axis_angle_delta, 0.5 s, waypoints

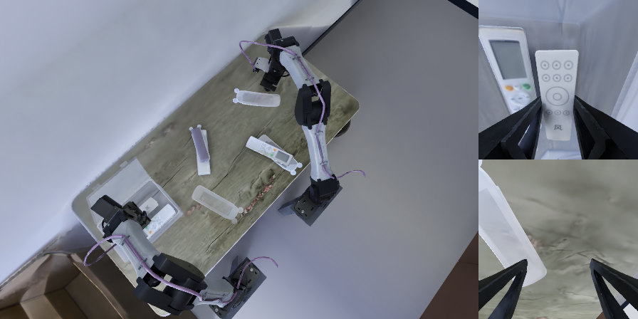R 462 -479 53, 11 -6 -99, 29 -95 9, 88. L 432 301 67, 24 6 -97, 97 -3 24, 42. Camera 137 68 990, 18 -19 -96, -72 -69 0

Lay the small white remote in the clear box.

right position: -0.4 6.2 -0.6; rotation: 0.15 0.43 0.89 14.5; gripper: 8.7
left position: 0.7 0.1 -3.7; rotation: -0.06 -1.00 0.01 1.1; gripper: 2.9
